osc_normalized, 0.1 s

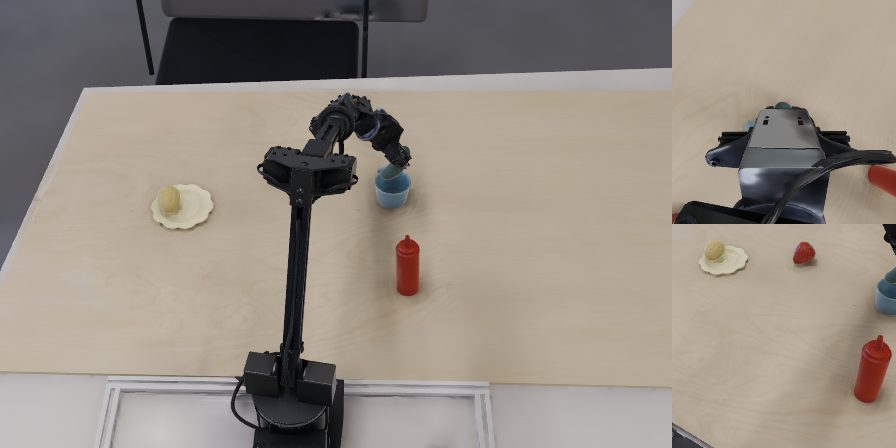R 421 -135 109, 29 -52 -81, -86 -52 3, 18. Camera -647 -79 1139, 67 2 -74, 4 -100 0

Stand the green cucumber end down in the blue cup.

[-0.004, 0.001, -0.001, 0.004, 0.003, -0.004, 0.80]
